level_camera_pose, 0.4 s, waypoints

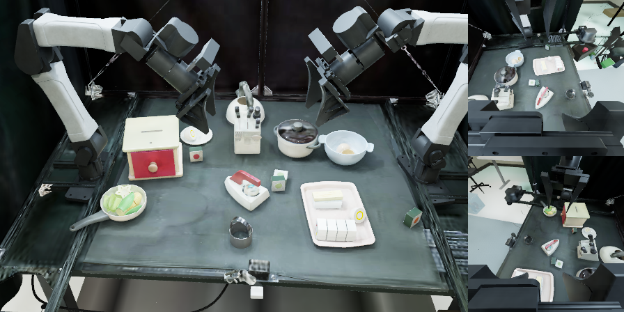R 187 579 873, -74 66 -13, -17 0 99, 74. L -63 607 883, 73 67 -13, -17 -1 -99, 74. Camera 846, 0 63 78, 100 0 0
R547645468426566487483500599074 L484652471573567487483499401074

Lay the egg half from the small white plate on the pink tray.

R549642474425566492490500599074 L481654483563576487486496401074
